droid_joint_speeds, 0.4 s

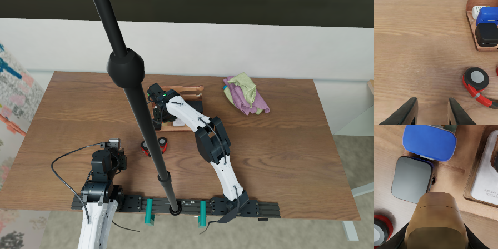R joints 43 128 113 -60 2 24, 377 78 111, 22 15 -96, 30 -95 -8, 33. L joints 0 10 18 -42 0 0, 193 252 146, 83 1 -56, 1 -100 0, 26. Camera -152 -36 1001, 49 0 -87, 3 -100 1

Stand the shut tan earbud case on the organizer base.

[0.00, 0.13, 0.04, -0.02, 0.02, 0.06, 0.69, 0.00, 0.00, 0.00, 0.00, 0.00, 0.00, 0.71]
